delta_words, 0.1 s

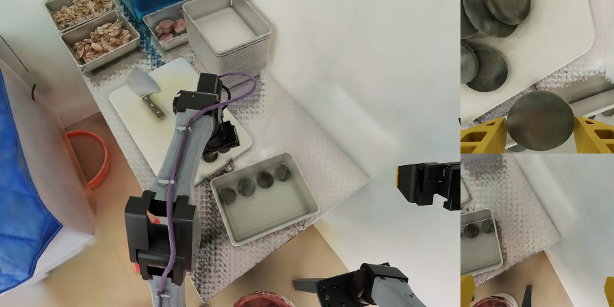R 336 392 163, -1 76 65, 100 -5 7, 93. L -19 640 334, 23 96 15, 95 -26 18, 45. Camera 750, 0 90 44, 100 0 0

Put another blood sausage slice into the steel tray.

R right 0 tipaway 0 L right 62 up 22 near 54 tipnear 5 ccw 5 tipleft 5 close 5
